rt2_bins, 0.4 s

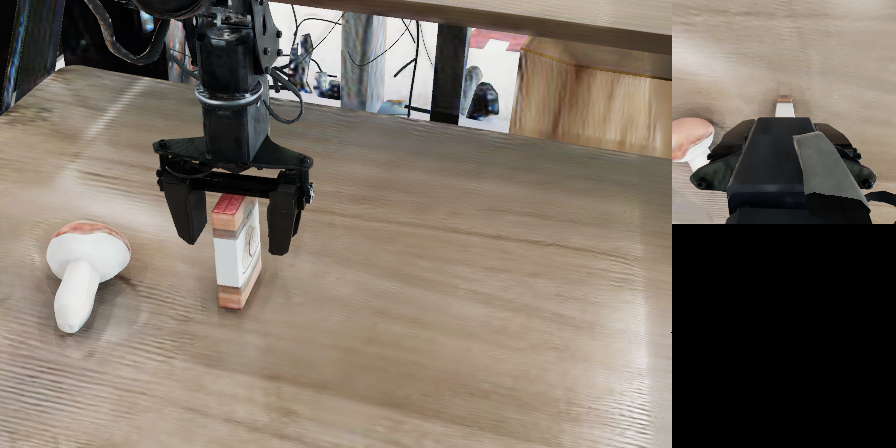R 380 30 50, -2 -1 -100, 12 -99 1, 49. Camera -124 -221 435, 78 28 -56, 34 -94 0

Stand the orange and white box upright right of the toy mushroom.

0 127 128 134 128 127 128 0
